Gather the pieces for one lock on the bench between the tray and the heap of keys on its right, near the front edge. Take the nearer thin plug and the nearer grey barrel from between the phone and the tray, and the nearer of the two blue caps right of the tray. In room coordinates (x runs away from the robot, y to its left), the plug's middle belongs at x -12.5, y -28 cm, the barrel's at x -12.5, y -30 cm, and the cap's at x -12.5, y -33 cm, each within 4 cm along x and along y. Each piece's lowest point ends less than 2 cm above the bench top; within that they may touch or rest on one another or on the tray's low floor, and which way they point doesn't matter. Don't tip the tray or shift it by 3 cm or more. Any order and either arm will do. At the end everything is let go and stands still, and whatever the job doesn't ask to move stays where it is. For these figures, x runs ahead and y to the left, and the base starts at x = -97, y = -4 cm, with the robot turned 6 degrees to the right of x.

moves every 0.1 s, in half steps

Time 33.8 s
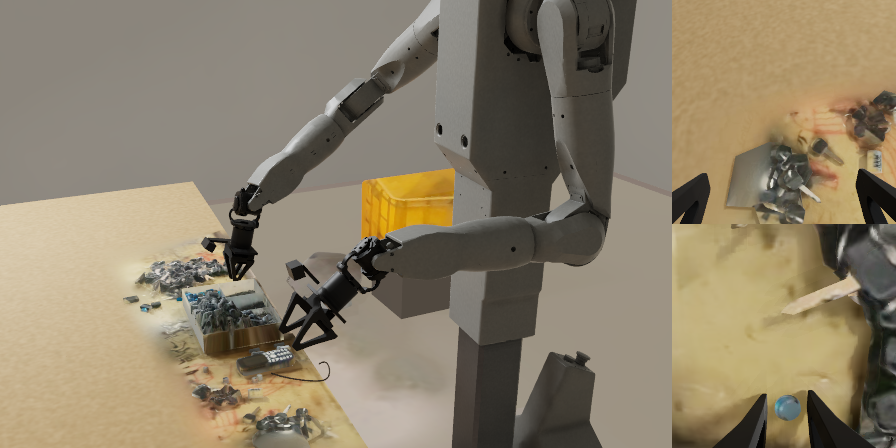C521 R435723734479597492459499591025e526614786 L480678568427561468471514594089e622647623 E500557

R496494492e492492499
R496496494
R497496495
R496494492
R499496496
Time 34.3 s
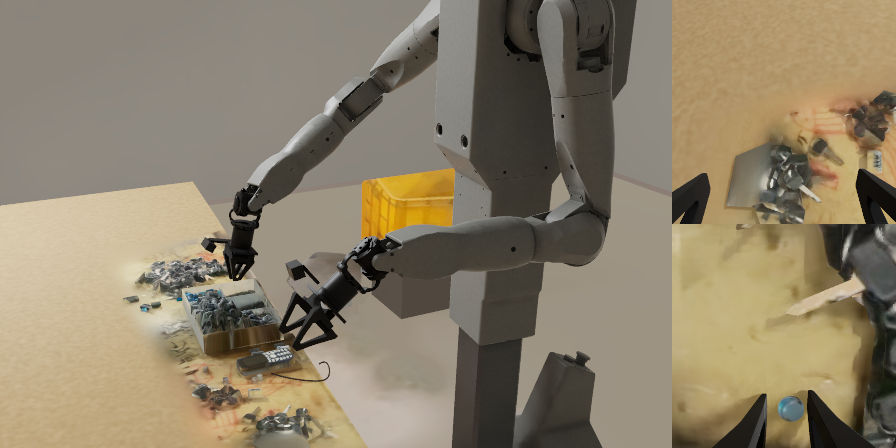C521 R435723733479597491459499591025e526613787 L480678568427561468471514594089e622647623 E500557

hold
hold
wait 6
R500482500
R502464501
R504438499
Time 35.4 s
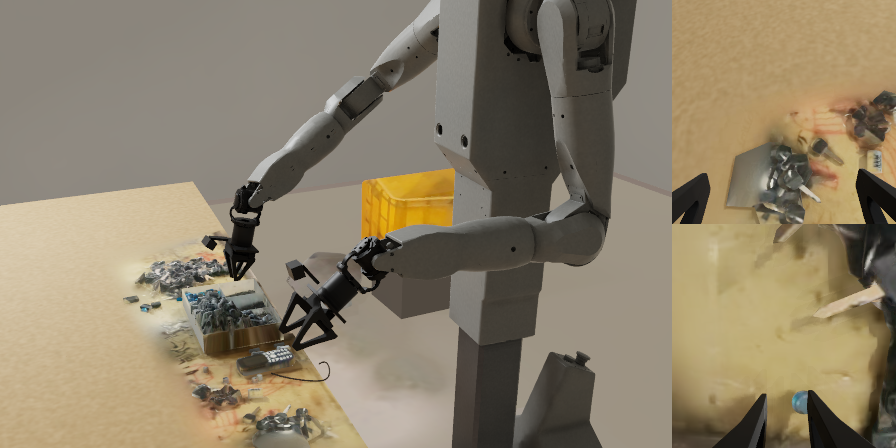C521 R436718730479597489459502591025e526612788 L480678568427561468471514594089e622647623 E500557

R501418509
R510428495e495460540
R519444475e491468527
R532468437
R535478404499498504500
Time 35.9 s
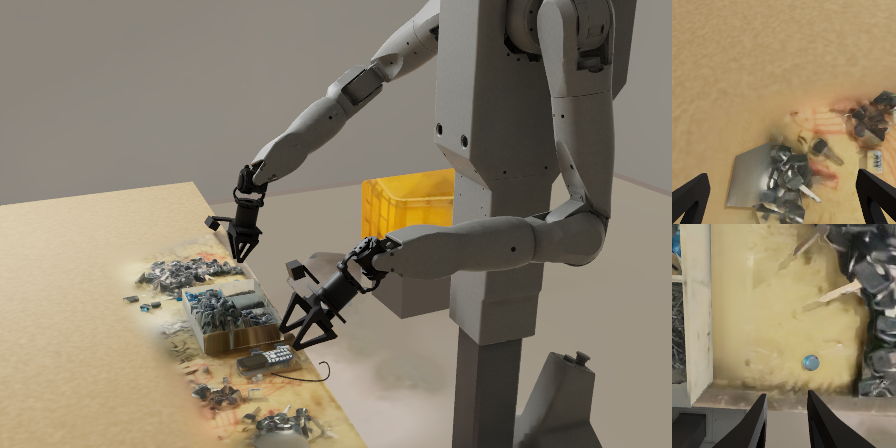C521 R440704725478597492460498592025e526607794 L480678568427561468471514594089e622647623 E500557

R552494378497498503500
R567504366495496503500e499532460
R568506367493496502500e498532455
R560500373495498503500
R543488373496500507500
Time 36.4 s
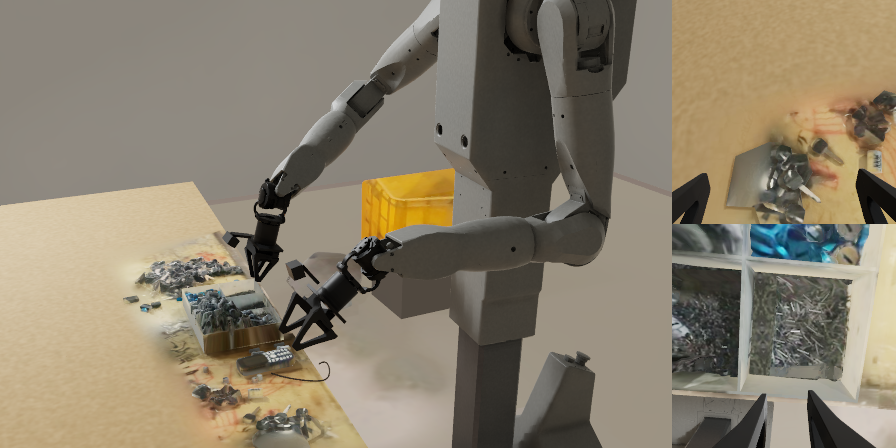C521 R454705696475596490459499591025e527616784 L480678568427561468471514594089e622647623 E500557

R551492369494500506500
R560498366494498504500
R565502370494498504500
R565502370496498505500
R563498369e509536417
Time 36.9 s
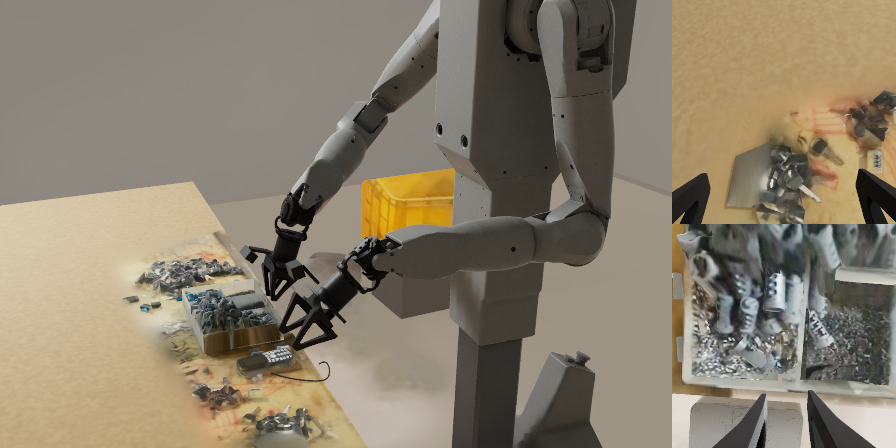C521 R467705666469594487459499591025e529626767 L480678568427561468471514594089e622647623 E500557

R559496370495498503500e509534412
R555496375
R535502396
R528512412
R509528442
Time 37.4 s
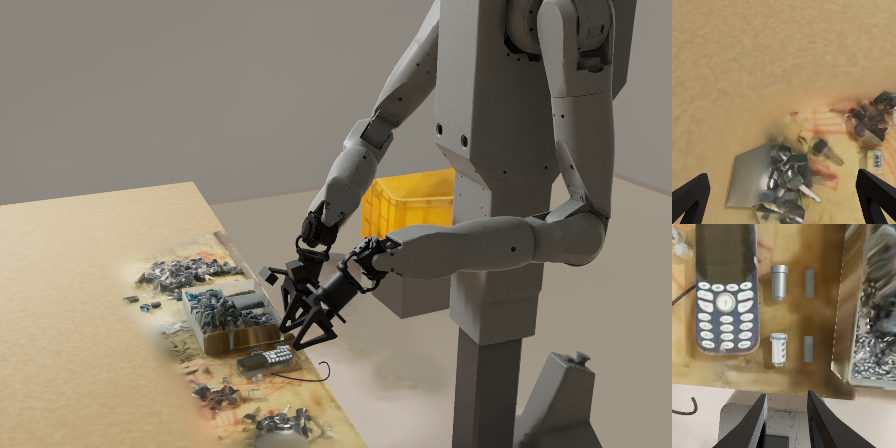C521 R479707640469594485458501591025e532633748 L480678568427561468471514594089e622647623 E500557

R496540461
R484536486e510508465
R482528496e510506478
R491516497
R499514497
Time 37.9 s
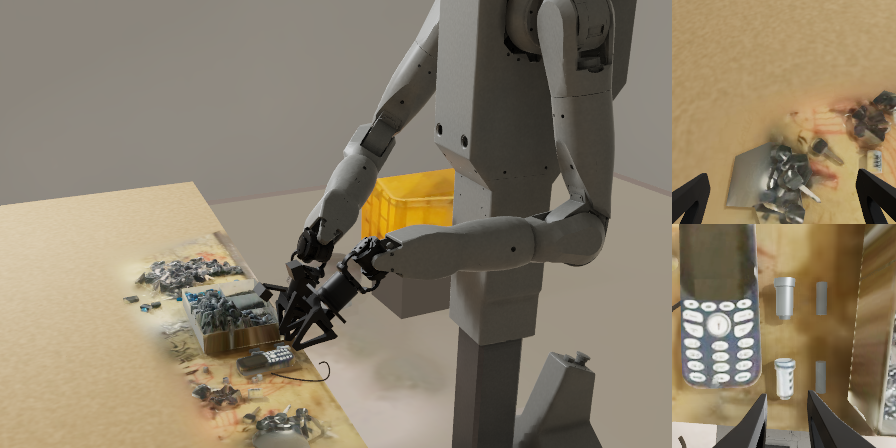C521 R475715638468594486459500591025e533634741 L480678568427561468471514594089e622647623 E500557

R501506496
R499500496
hold
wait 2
R499510497
R497518497500498500500
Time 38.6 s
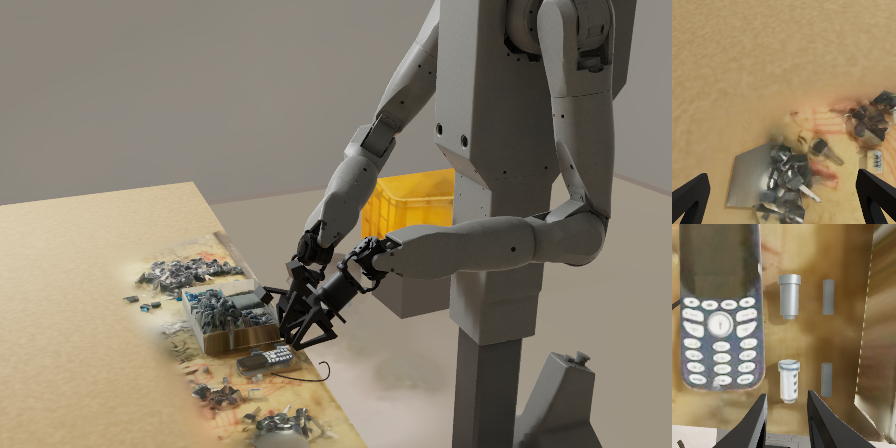C521 R476717637469594486459500591025e533634741 L480678568427561468471514594089e622647623 E500557

R499518497
R497514497
R491508495
R491508495
R493508496
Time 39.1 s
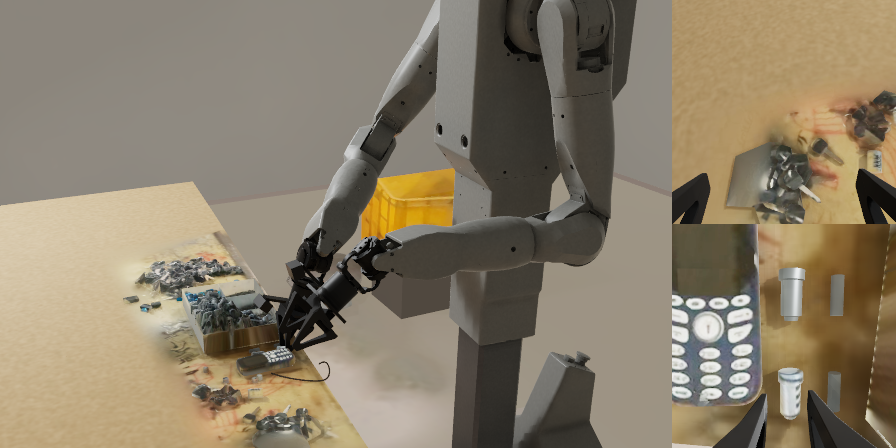C521 R475721637469594486458500591025e533635738 L480678568427561468471514594089e622647623 E500557

R495508496e510504489
R495506496e512504489
R499502496
R505504497
R504502501
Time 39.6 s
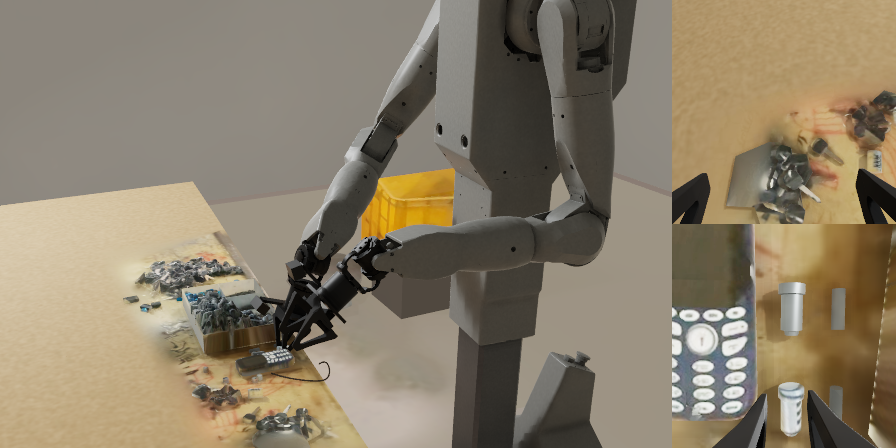C521 R473722636468594485459500591025e534635737 L480678568427561468471514594089e622647623 E500557

hold
hold
hold
R502500501502498501483
R502498501502498501483
R500498500500500500493
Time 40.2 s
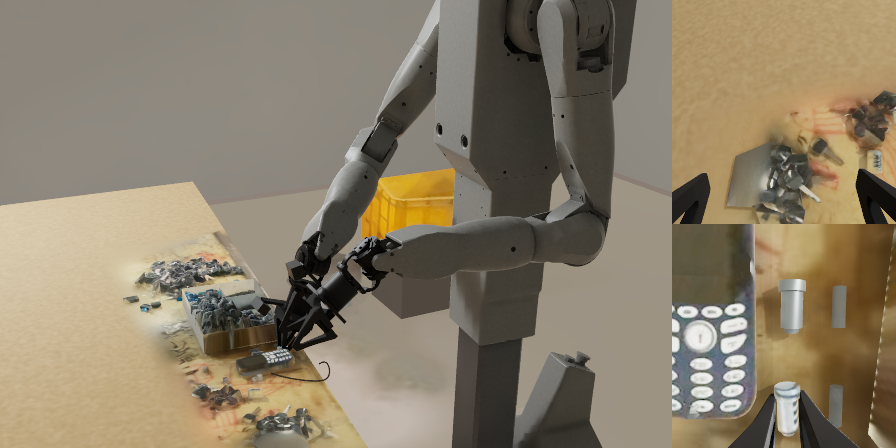C521 R474722636468594486458499591014e534635737 L480678568427561468471514594089e622647623 E500557

R500498500500500500495
R500498500500500500495
R500498500500500500495
R500498500500500500504
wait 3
R501482498500500500490
R503464497
R506438496
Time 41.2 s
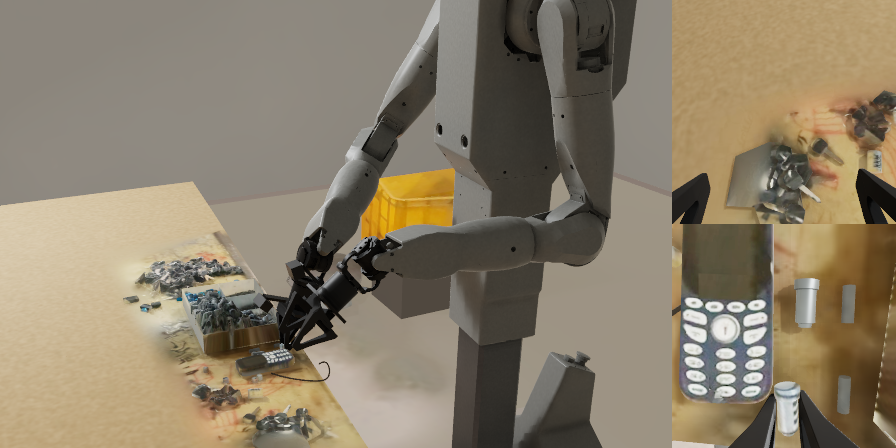C521 R475720635469594485457500590014e534635737 L480678568427561468471514594089e622647623 E500557

R503420499
R490432524
R482448540
R472474577
R461490601
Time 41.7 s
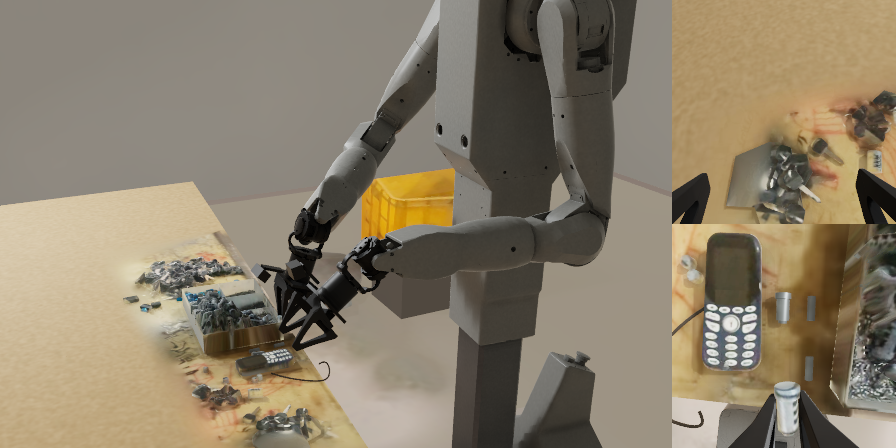C521 R473704641469594484457501590014e533633748 L480678568427561468471514594089e622647623 E500557

R451500625
R445502636
R444500639
R445500638
R446498634
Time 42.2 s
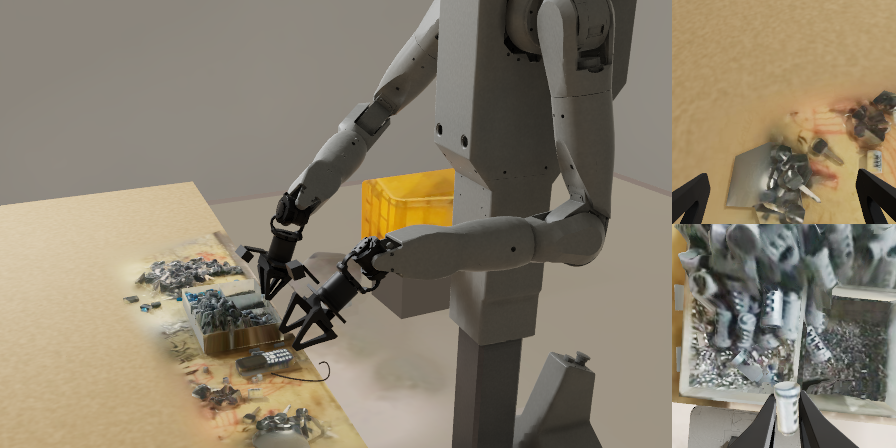C521 R461705671469594484457501590014e531626770 L480678568427561468471514594089e622647623 E500557

R446498634502504501490
R444498633
R443498637
R445496636
R444496639
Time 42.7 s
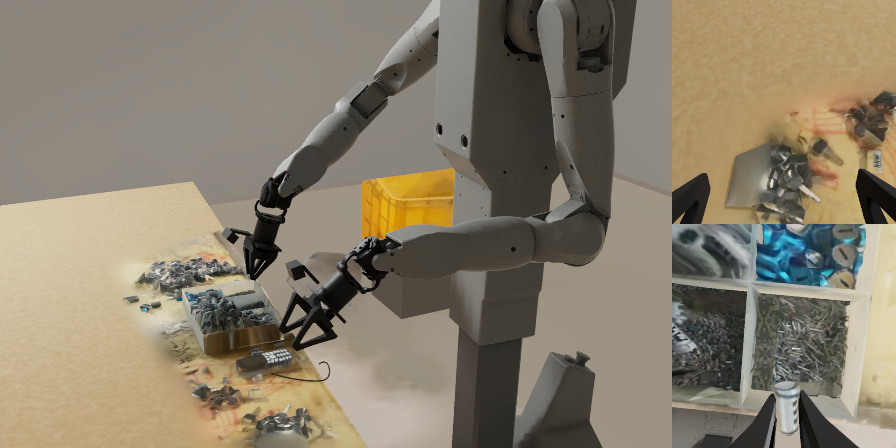C521 R450705701469594484458502591014e530615788 L480678568427561468471514594089e622647623 E500557

R445498631
R448498622
R458512593
R463524572
R476550540
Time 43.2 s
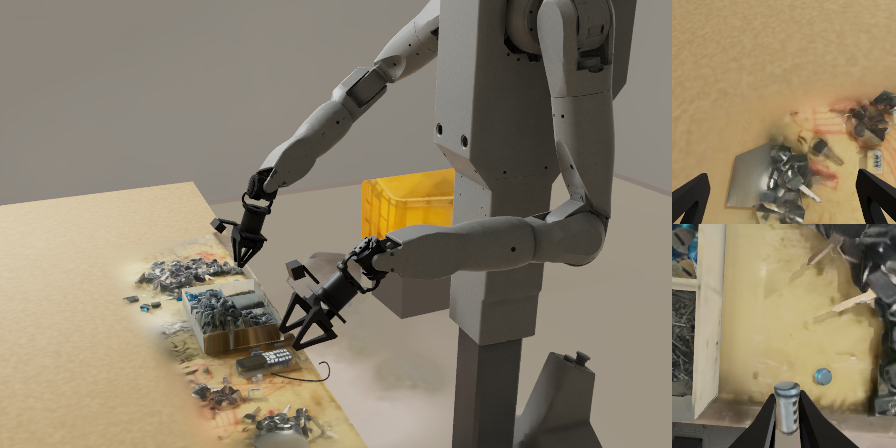C521 R440708725469594486459500591014e529608797 L480678568427561468471514594089e622647623 E500557

R489568515
R496560494
R500546487
R494522487
R489510494
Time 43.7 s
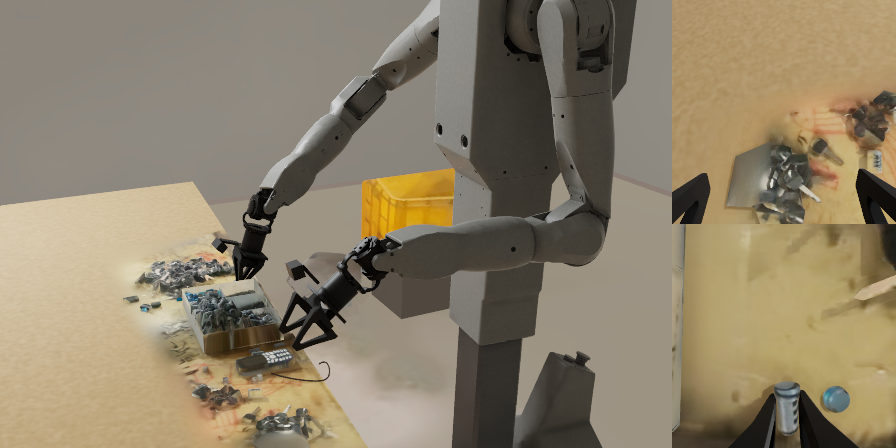C521 R440722726469594486459500591014e529613790 L480678568427561468471514594089e622647623 E500557

R491502497
R494500500
R498500499499502502514
R499500497499502502512
R499498497500500500510
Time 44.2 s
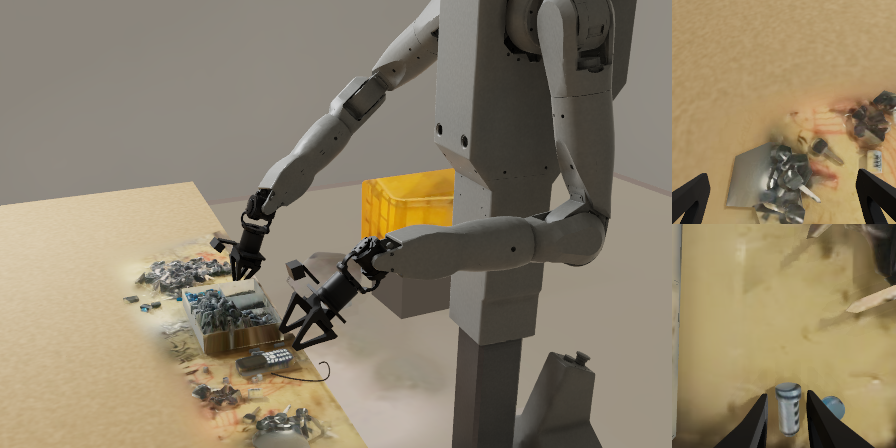C521 R438722726468594486459500591025e528613790 L480678568427561468471514594089e622647623 E500557

hold
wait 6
R502480501
R502462501
R504434495
R503414505
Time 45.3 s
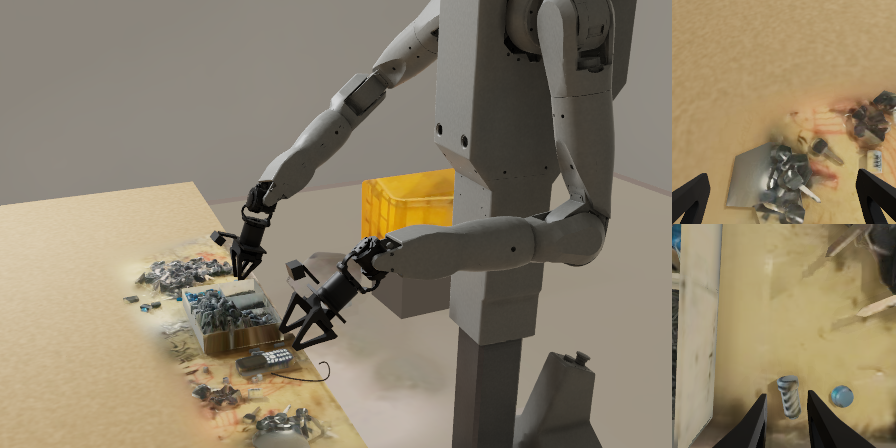C521 R440716723469594485458501591025e528611792 L480678568427561468471514594089e622647623 E500557

R512426489501500503495
R524446468502500501495
R542476427
R560494392501498498500
R566502368503498499500
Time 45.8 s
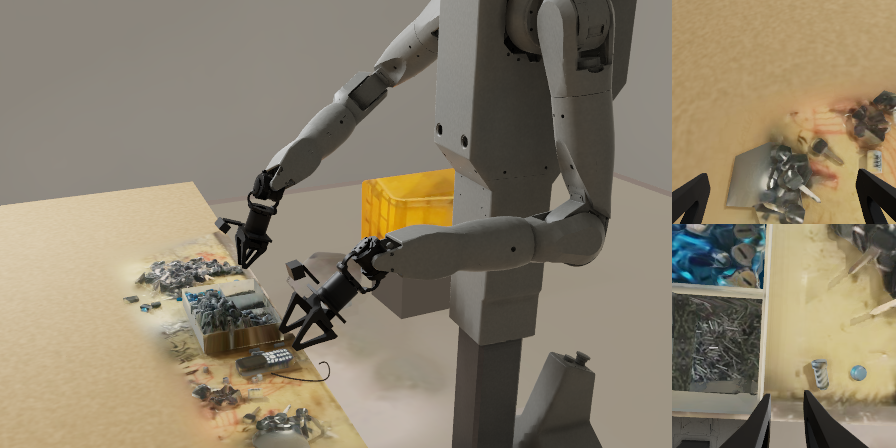C521 R444704715466594489460496592021e530610794 L480678568427561468471514594089e622647623 E500557

R570502357503498499500
R567500358503498499500
R566500362503498499500
R565500364505498497500
R565500364505500497500
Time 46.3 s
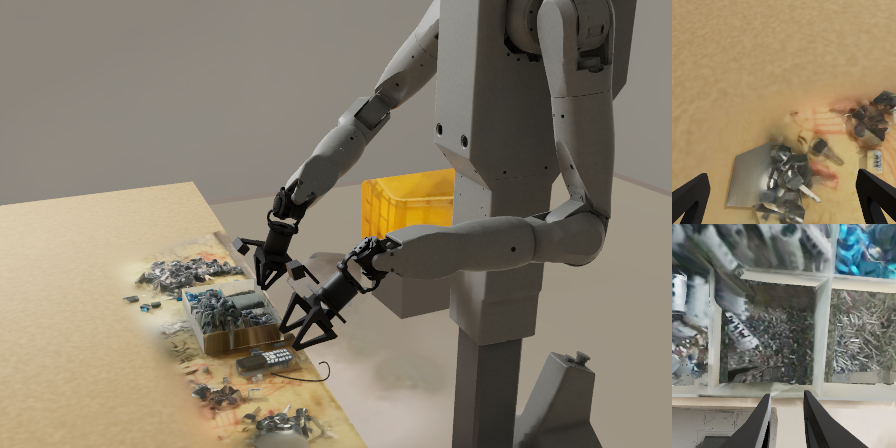C521 R460705680467594495461490591021e532625773 L480678568427561468471514594089e622647623 E500557

R565498357504498499500e511546398
R563504369e622598358
R542498413503500499500e677606340
R557510414506504496500e691596322
R580522396510504495500e680576312
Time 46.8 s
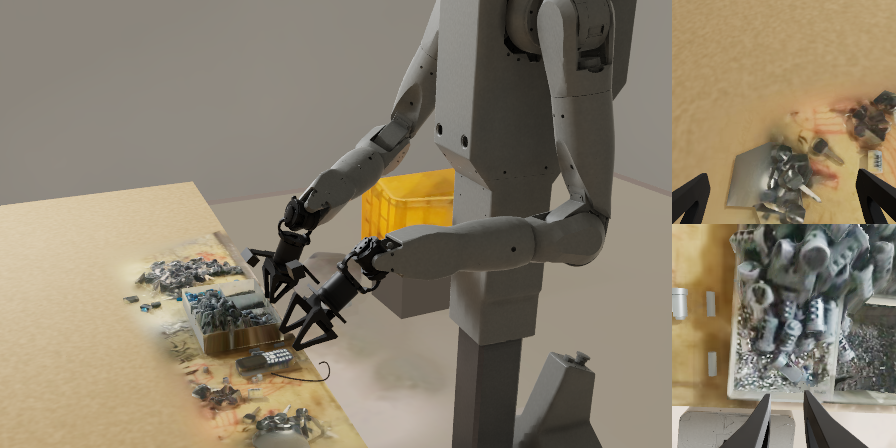C521 R466702659464593495459489590021e545638750 L480678568427561468470514594089e622647623 E500557

R581534386511504493500e653556311
R576540376509504492500e628538311
R557558395508504494500e588522340
R534574419506504494500e552508372
R521574446506502496500e524500411
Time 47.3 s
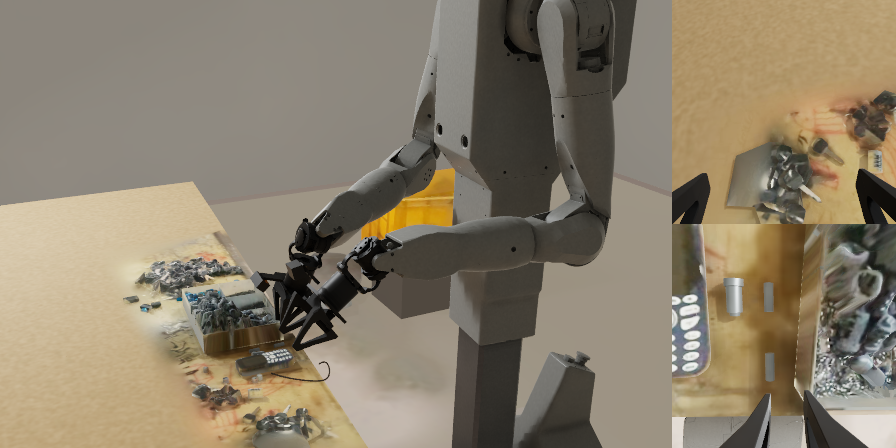C521 R473712644465594501460484590021e559644729 L480678568427561468470514594089e622647623 E500557

R510560470e504496451
R499528489
R483508507
R480500508
R487498506
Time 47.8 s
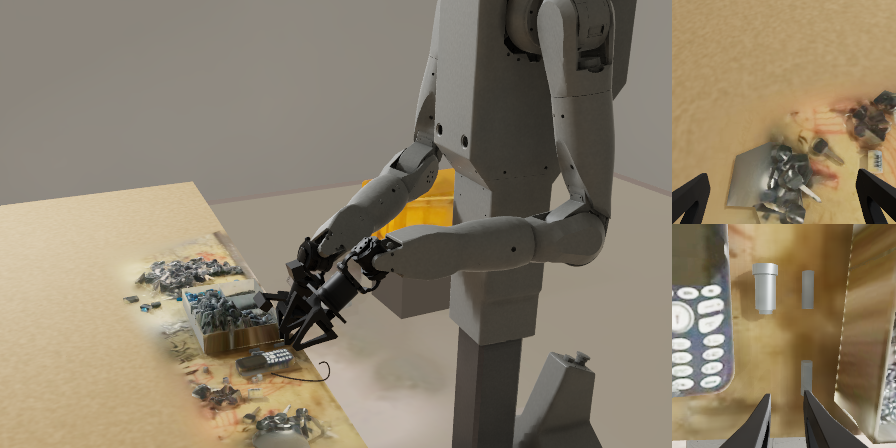C521 R475719641467594501460485590021e559644722 L480678568427561468470514594089e622647623 E500557

R496498507
R496498507
R496498505
R496500505
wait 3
R495502502
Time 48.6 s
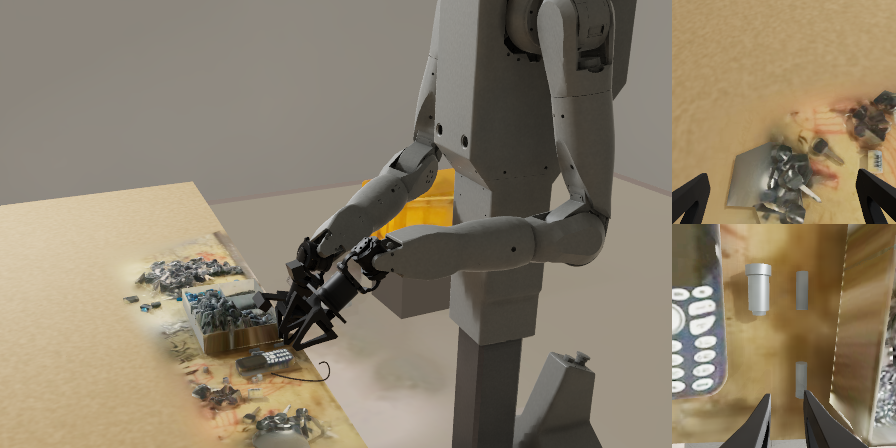C521 R474719641467594501460485590021e559644723 L480678568427561468470514594089e622647623 E500557

R490506505499498497500
R487508508
R483506511
R489504507501498498500
R497504501
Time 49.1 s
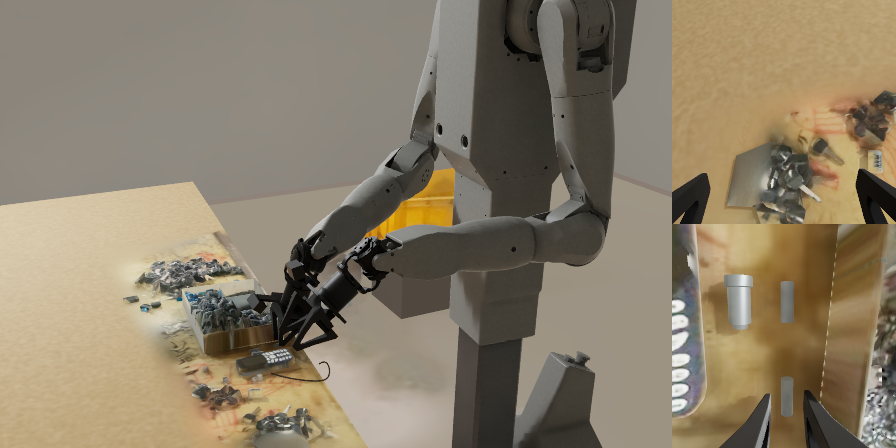C521 R471721643468595500459486590021e556643724 L480678568427561468470514594089e622647623 E500557

R498504499
R499506497
R501506498
R499504497
R501504498
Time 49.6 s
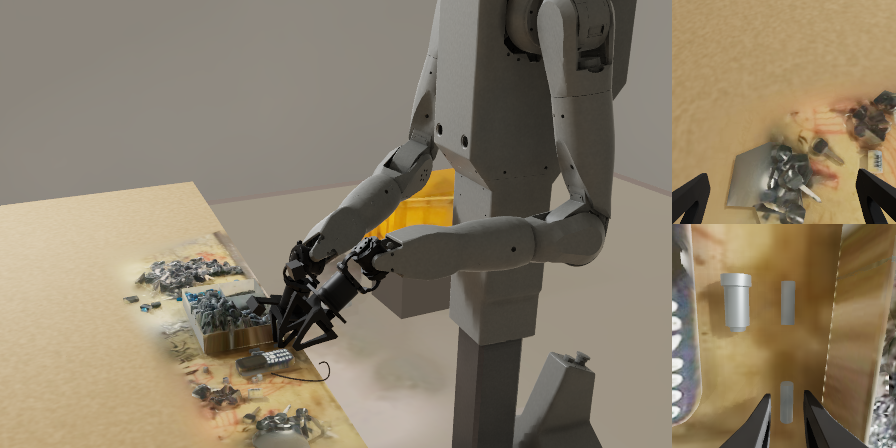C521 R471722643468595500458486590021e555643724 L480678568427561468470514594089e622647623 E500557

R501502498e489496507
Re489496507
hold
hold
hold
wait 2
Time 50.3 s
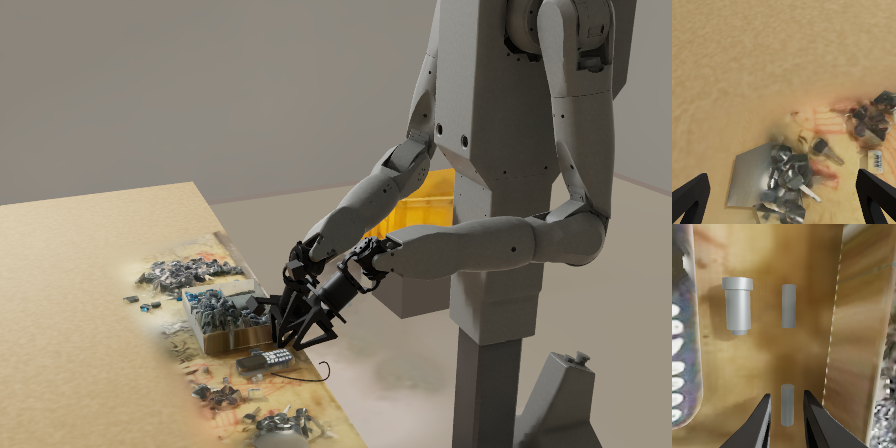C521 R471722643468595500458486590021e554643724 L480678568427561468470514594089e622647623 E500557

R503502499500500500485
R503502499500500500485
hold
R499498504
R499498504
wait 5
R501480498500500500493
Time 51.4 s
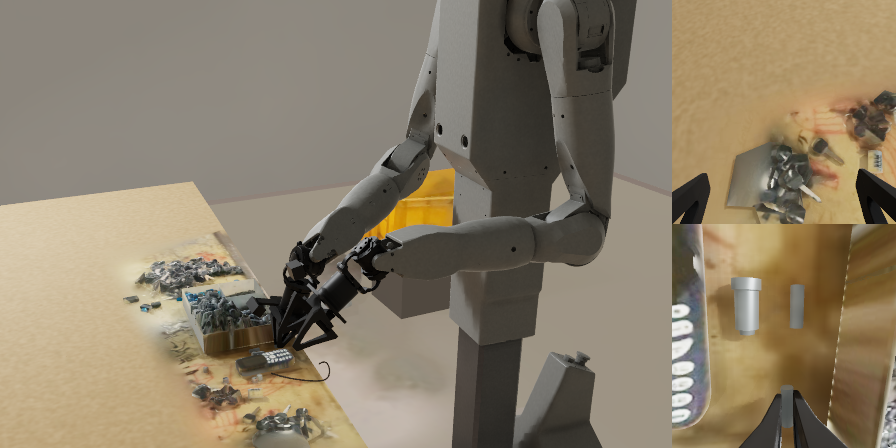C521 R471722643468595500458486590007e554643724 L480678568427561468470514594089e622647623 E500557

R503462497500500500493
R507432492497500501494
R510414489
R504426506494498498494
R495446526492498497494
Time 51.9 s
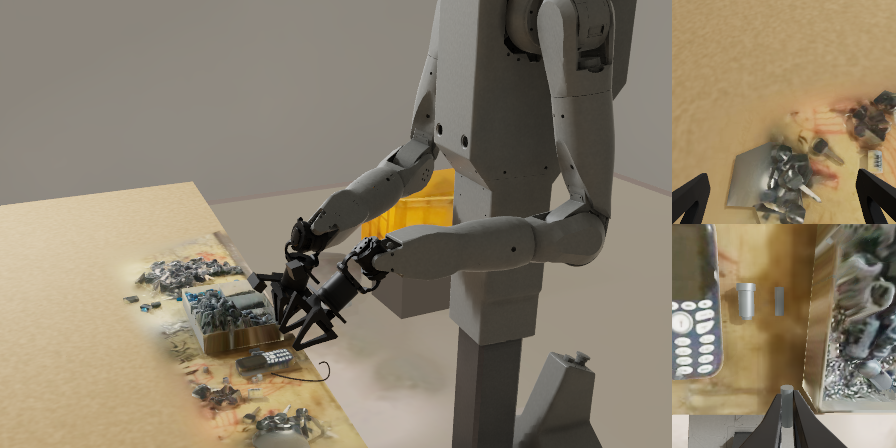C521 R473707643468595499458487590007e556643729 L480678568427561468470514594089e622647623 E500557

R470470574
R446484615498502499494
R442494632497502497494
R441494636494500498494
R443492635491500497494e458456629
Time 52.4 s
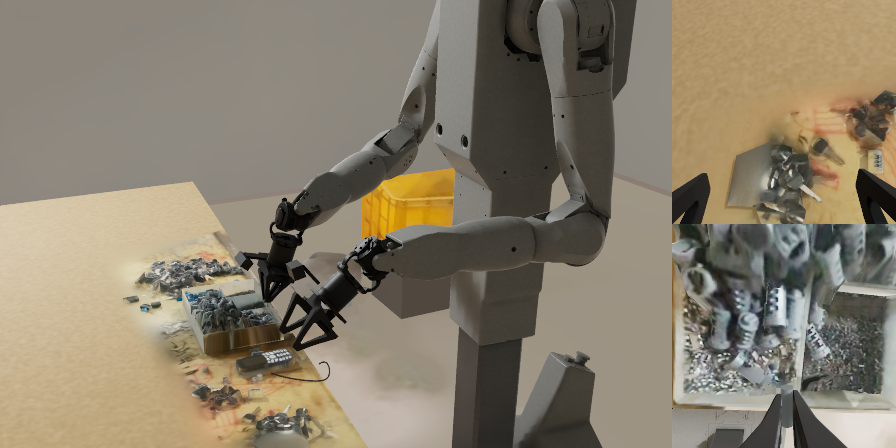C521 R462706670470595497458490590007e547639753 L480678568427561468470514594089e622647623 E500557

R445492637491500497494e455446632
R440492646491502497494e452434634
R432488656489502496494e452424636
R430488662491502497494e454416630
R428488668491500497494e455410624
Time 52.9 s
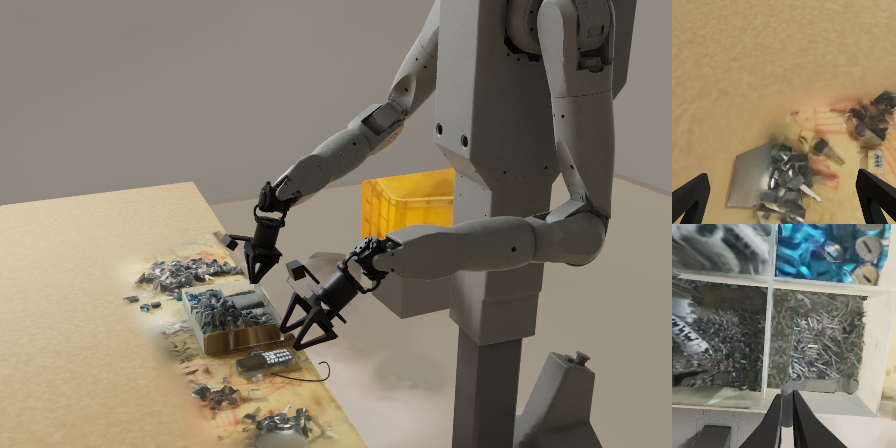C521 R453706694473596491459497591007e540629775 L480678568427561468470514594089e622647623 E500557

R436502649494500500494e459420600
R443516631496502501494e463430576
R460542588e470458532
R473558542
R491556490
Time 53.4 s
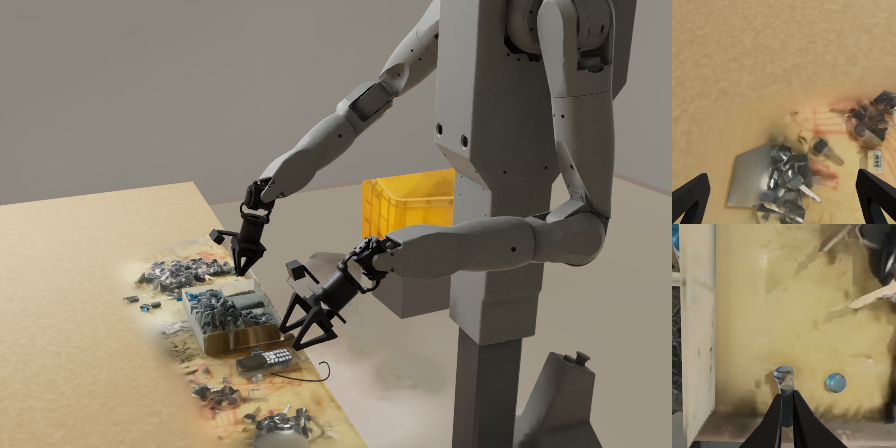C521 R440716723472596492461497592007e533617788 L480678568427561468471514594089e622647623 E500557

R506548464492496497494
R507530467494498498494
R499514478
R497502484e480488497
R498500487e478482503
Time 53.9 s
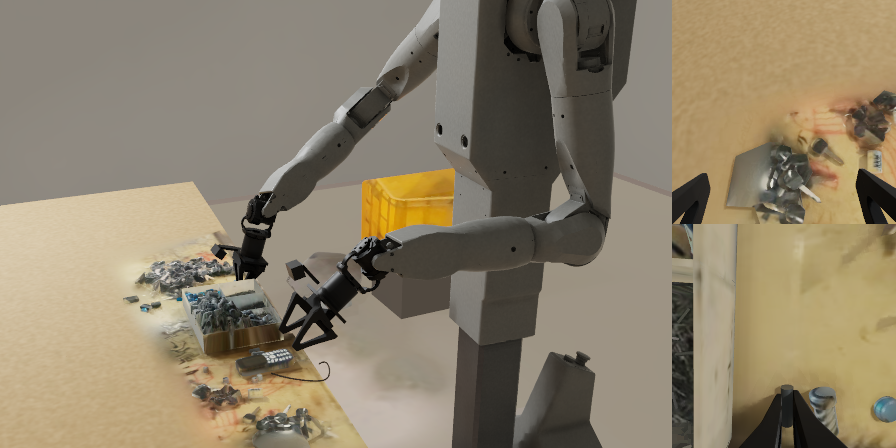C521 R442722718473596489460499592007e531619784 L480678568427561468471514594089e622647623 E500557

R499496491496498499514
R499496491496498499510
R501496490496498499508
R505498491
R506498489
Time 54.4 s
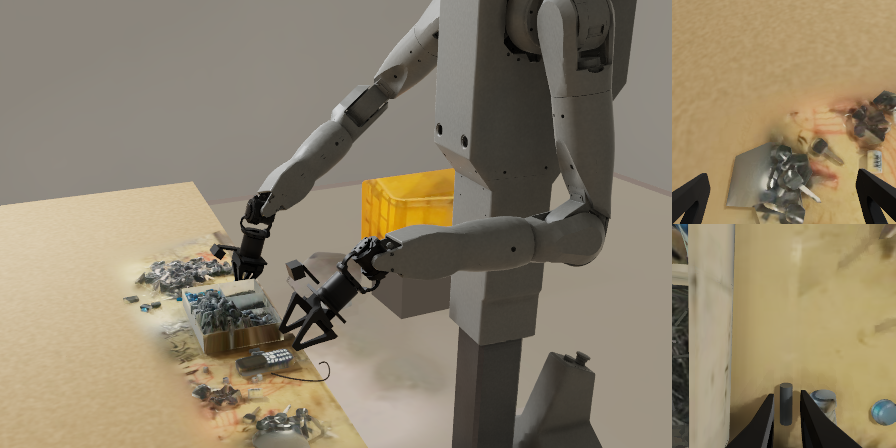C521 R441723718473596489460500592016e530618784 L480678568427561468471514594089e622647623 E500557

R506498489
R503498491
R502498494
R502498494
R501498496
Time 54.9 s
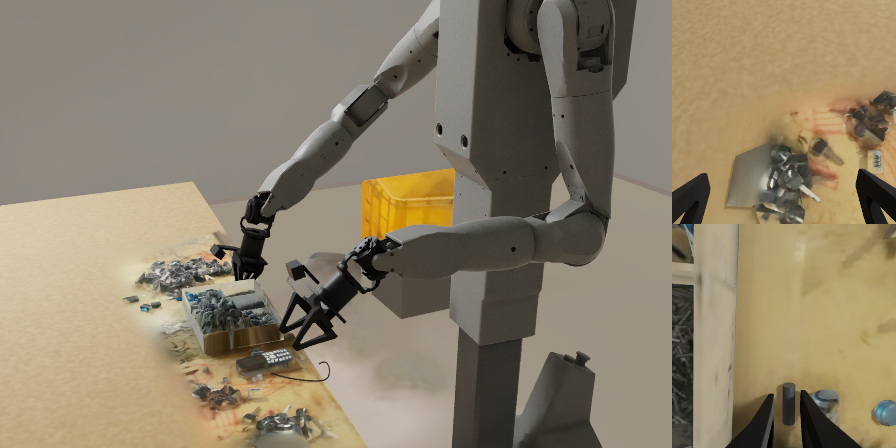C521 R441723718474596488459500591016e530618784 L480678568427561468471514594089e622647623 E500557

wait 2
R502484501
R503470499
R503444510
R501424523
R503424541
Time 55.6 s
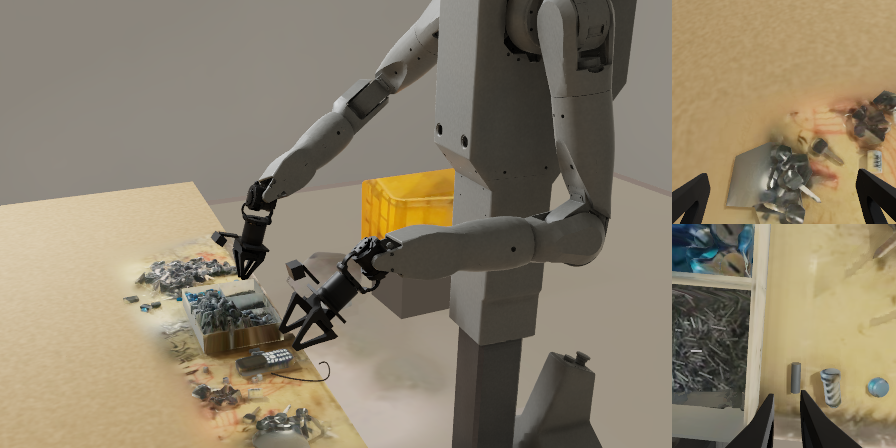C521 R443711716474595485458503591016e530614790 L480678568427561468471514594089e622647623 E500557

R506432551e498444563
R510454546e493448552
R504466539
R488474523
R490484505
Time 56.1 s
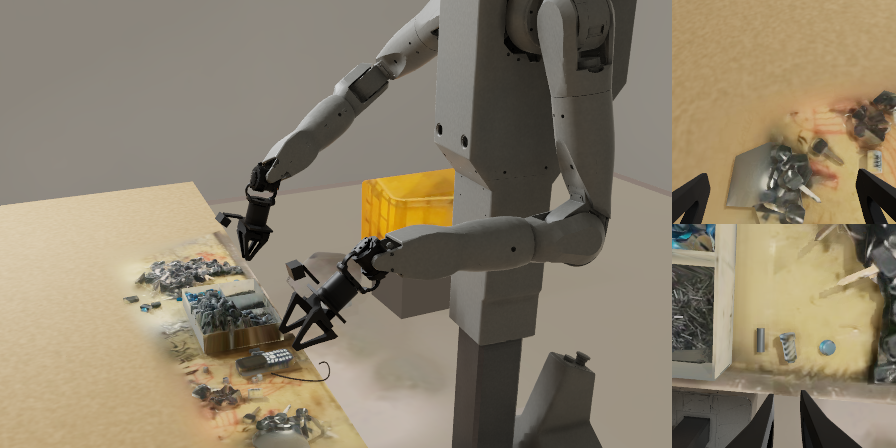C521 R445703725474596487459501591016e530605800 L480678568427561468471514594089e622647623 E500557

R496494499
R496494499
R496496499
hold
hold
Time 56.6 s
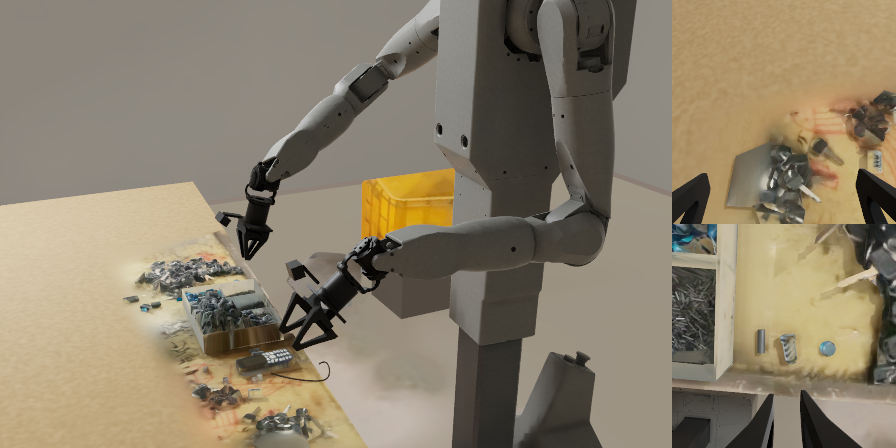C521 R445703725474596487459501591016e530605800 L480678568427561468471514594089e622647623 E500557

hold
hold
hold
hold
hold
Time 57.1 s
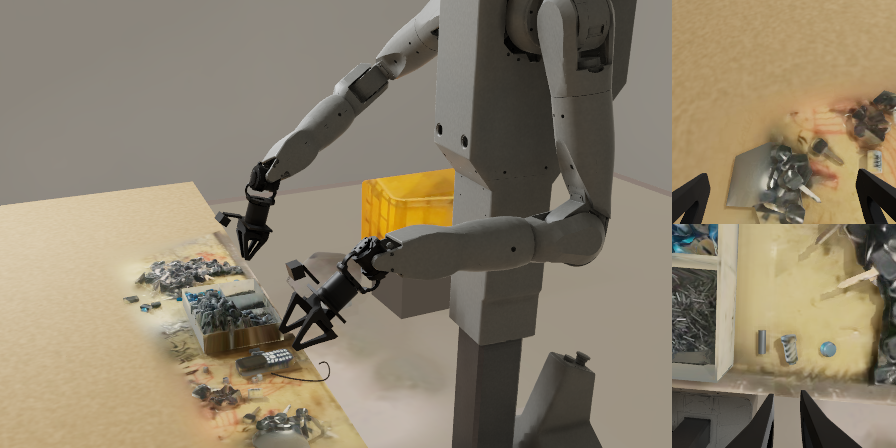C521 R445703725474596487459501591016e530606800 L480678568427561468471514594089e622647623 E500557

hold
hold
hold
hold
hold
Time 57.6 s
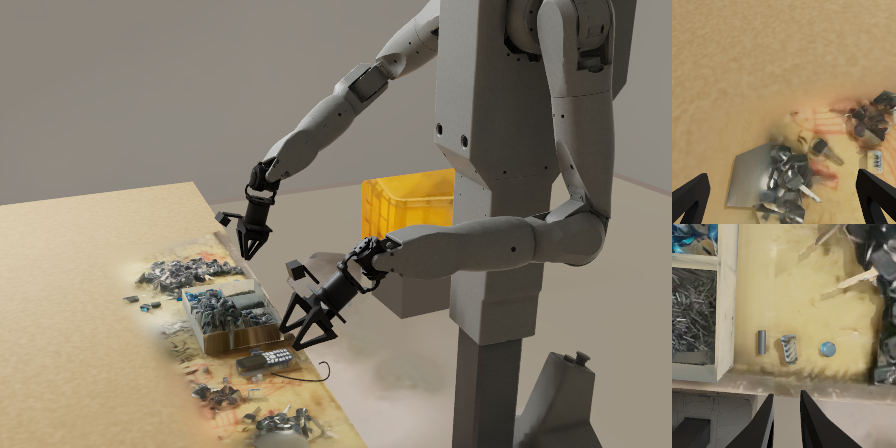C521 R445703725474596487459501591016e530606800 L480678568427561468471514594089e622647623 E500557

done
